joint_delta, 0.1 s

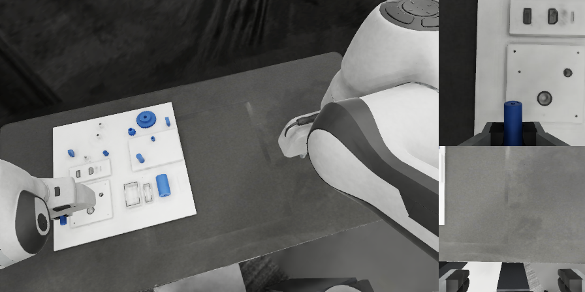R joints 1 -37 -1 -158 -1 119 46, 325 -249 316, -4 -1 -100, -1 -100 1, 78. L joints 20 16 -6 -148 8 164 52, 428 345 81, 0 1 -100, -1 -100 -1, 14. Camera 167 8 790, 41 -12 -90, -30 -95 -1

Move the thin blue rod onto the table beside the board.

L560500489504473495586498
